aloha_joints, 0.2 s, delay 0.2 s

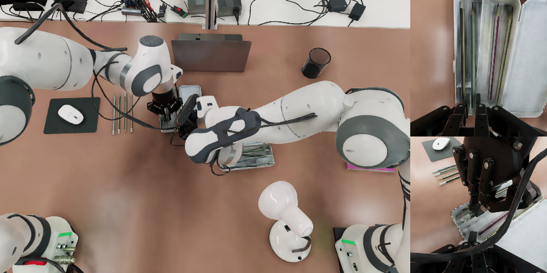R joints 34 53 32 -104 39 199 -62, 422 115 35, 29 61 -74, 91 -42 1, 1. L joints -26 31 -11 -112 -2 135 -46, 455 164 45, -18 -3 -98, 21 -98 -1, 13. Camera -23 14 965, 39 0 -92, 3 -100 1
[-0.460, 0.543, -0.188, -1.960, -0.034, 2.356, -0.810, 0.15, 0.592, 0.923, 0.551, -1.819, 0.687, 3.477, -1.091, 0.01]

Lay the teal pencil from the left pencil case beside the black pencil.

[-0.466, 0.554, -0.184, -1.959, -0.023, 2.371, -0.814, 0.15, 0.588, 0.913, 0.550, -1.837, 0.694, 3.470, -1.089, 0.00]
